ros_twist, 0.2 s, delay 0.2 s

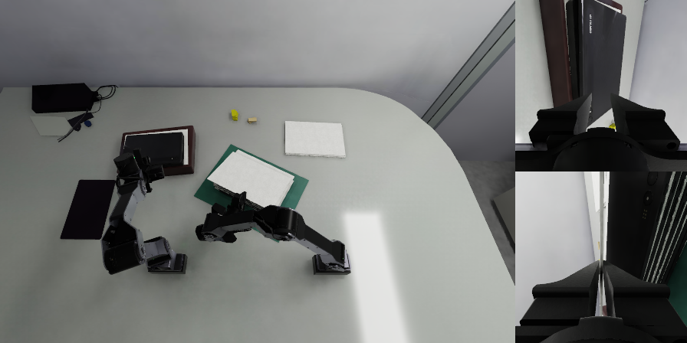R 229 23 127, 90 -33 -27, -25 12 -96, 3. L 344 387 163, 81 12 -58, 57 9 82, 27. Camera -198 -16 1028, 50 -1 -86, 0 -100 1

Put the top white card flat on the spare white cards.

right_twist: {linear: {x: -0.003, y: 0.001, z: 0.001}, angular: {x: 0.00, y: 0.00, z: 0.00}}
right_gripper: {position: 0.000}
left_twist: {linear: {x: 0.000, y: 0.000, z: 0.000}, angular: {x: 0.02, y: 0.00, z: 0.02}}
left_gripper: {position: 0.027}
